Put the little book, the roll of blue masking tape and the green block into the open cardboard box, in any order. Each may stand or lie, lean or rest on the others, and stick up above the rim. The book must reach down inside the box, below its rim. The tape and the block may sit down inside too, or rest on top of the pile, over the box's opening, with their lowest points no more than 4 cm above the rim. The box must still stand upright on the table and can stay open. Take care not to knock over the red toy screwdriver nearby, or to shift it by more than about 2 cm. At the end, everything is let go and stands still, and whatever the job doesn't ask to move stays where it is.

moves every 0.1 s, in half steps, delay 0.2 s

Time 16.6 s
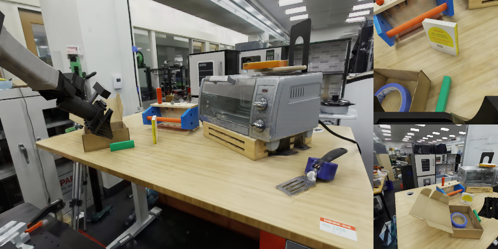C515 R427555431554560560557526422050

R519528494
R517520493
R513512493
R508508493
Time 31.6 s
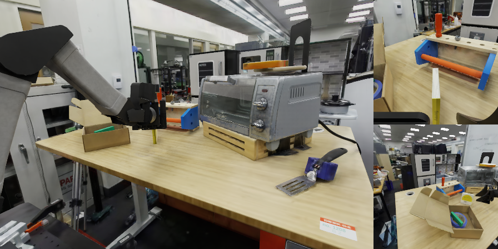C515 R465551439493520598600504506070

R509472518507502495500
R509474518505502496500
R510474516505502496500
R507478513505500496500
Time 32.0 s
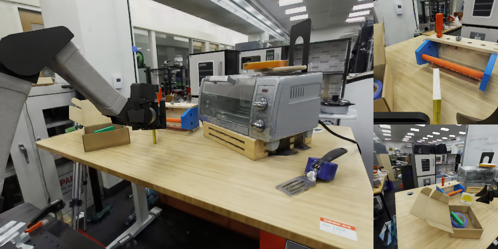C515 R465551440493519598600503507070

R503492506
hold
hold
hold
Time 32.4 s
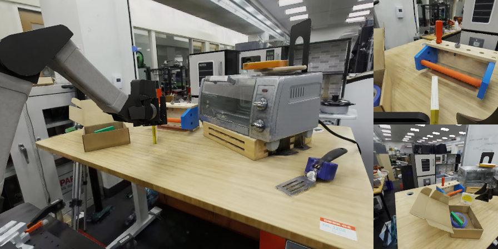C515 R466547442493517598600501507070

hold
R499502515
R499504533
R498506542
R499508540
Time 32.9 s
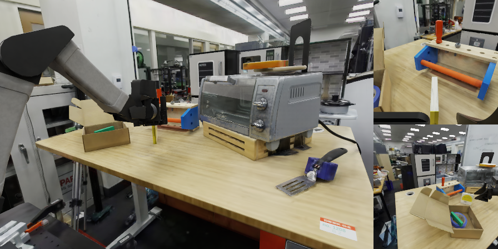C515 R466547443492517598600501508070

R501506532
R503504524
R503502520
R504502518
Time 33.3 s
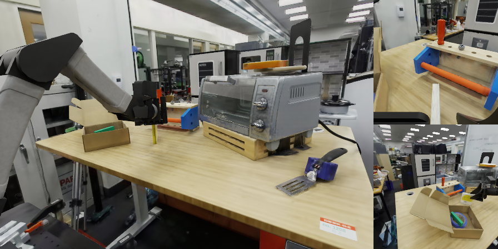C515 R465549450491517598600501509070

R502504517
R502506517
R501506516
R500504513
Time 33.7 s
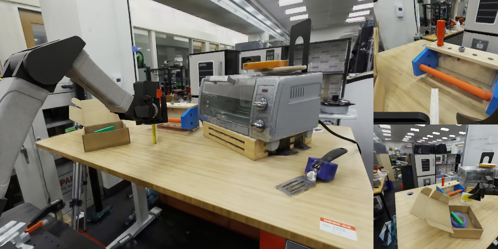C515 R465549453492517598600500508070

R501502507
R504502502
hold
R503502499
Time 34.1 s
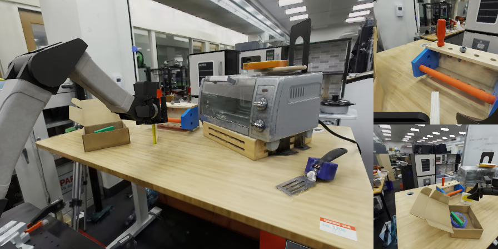C515 R465549455492517598600500508070

hold
hold
R503502499501500503460
R503502499501500503460
R500502500502500501460
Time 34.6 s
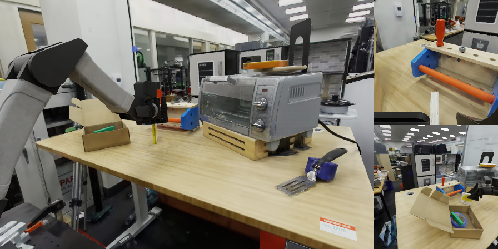C515 R465549455492517598600500508062

R500498500502500501466
R503496499501500498487
R503496499501500498488
R500496500501500498488
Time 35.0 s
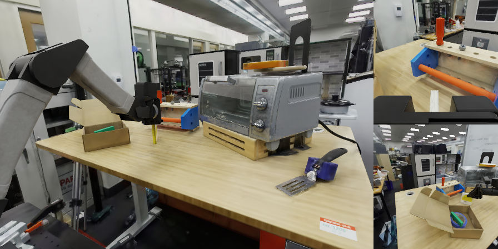C515 R465550455492518598600502508012

R500496500501500498488
R500478500
R501460498
R486420497501496498490
R469382495502494496490
R445344494508488493490
R450348501517488489490
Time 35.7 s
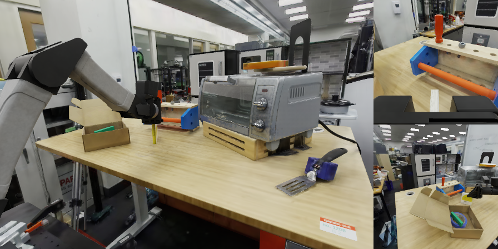C515 R465550455492523597600505507011

R434330502520484488490
R414342492514482489490
R430378491512484490490
R415370490514482489490
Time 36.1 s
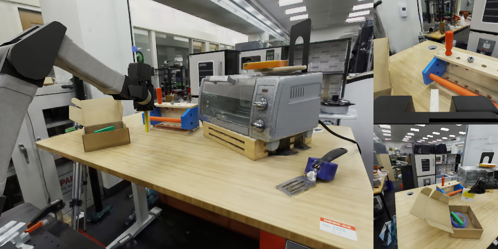C515 R457536455488523596599505511011

R413388486514482491490
R404398482513482493490
R399404481514482491490
R425424479510486494490
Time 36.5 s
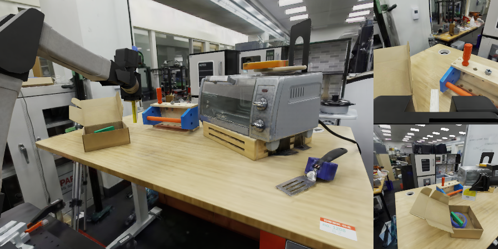C515 R445526454481523595598505519011

R429446477509488496490
R423466474506488497490
R412480470504488497490
R424480472504490497490
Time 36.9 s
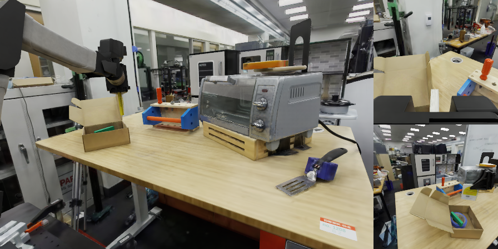C515 R433518454474520594596502527011

R426484473506490497490
R427486471508492497490
R419494469505492498490
R432492471504492500490
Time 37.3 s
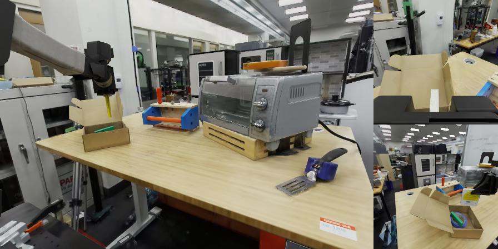C515 R420520452467520592594502534011

R438494472504494502490
R449496473504496502490
R453496473504498502490
R453494473504496502490
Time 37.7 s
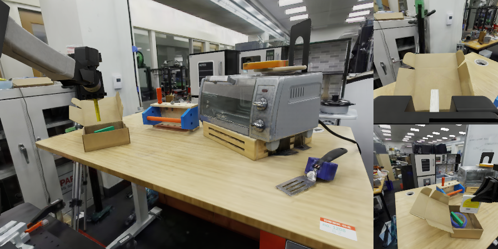C515 R409523451462519590592501539011

R459490474
R470484475504498500490
R478484477
R484484478
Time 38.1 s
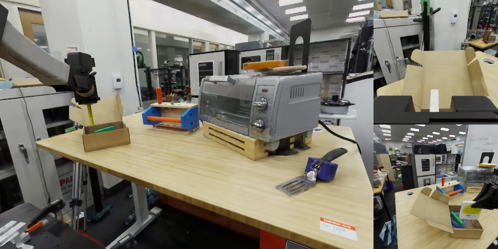C515 R402526450460520589591502541011

R484488478
R484490478504498500490
R482490479
R483490480
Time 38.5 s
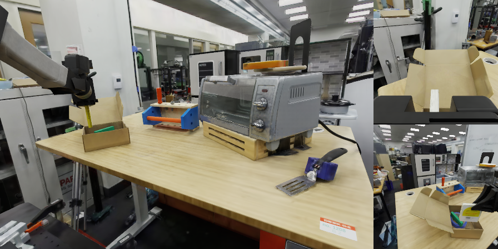C515 R401528449459519589591501541011

R486488479
R490486481
R491484482
R493482483
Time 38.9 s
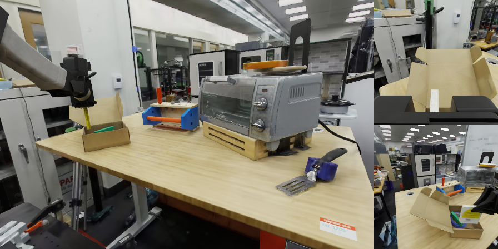C515 R399529449459519589591501542011

R493482483
R493482483
R494482486
R496482491
R498490495
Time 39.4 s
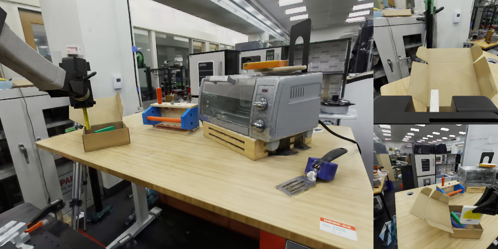C515 R399529447459519589591501542011

hold
R500506500
R500504500
hold
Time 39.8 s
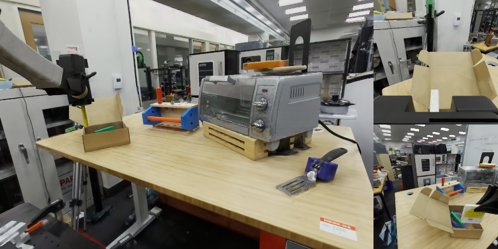C515 R398526446459517589591501542011

hold
R499514502
R496526503
R495556504
R495584506
R499586506490500502490
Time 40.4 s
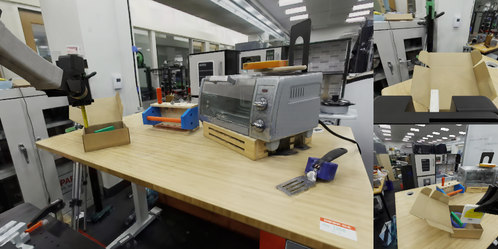C515 R398527447459515590591499542011

R500608504486500502490
R502614505488500501490
R502608505488500501490
R501604503486500502490
